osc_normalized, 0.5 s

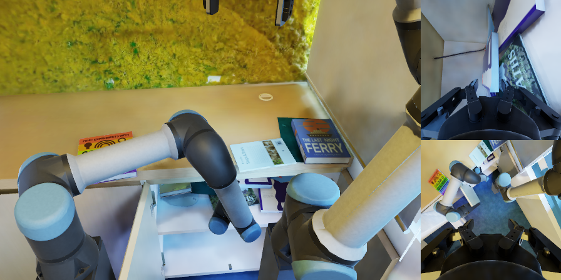R -99 -98 1063, 0 0 -100, -57 -82 0, 85. L 540 -234 75, 89 -40 -23, -21 9 -97, 58. Camera -504 -18 1183, 79 -7 -61, -9 -100 0

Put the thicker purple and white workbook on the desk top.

[0.000, 0.000, 0.000, 0.000, 0.000, 0.000, -1.00, 0.077, -0.067, -0.074, 0.063, 0.120, 0.029, -0.36]
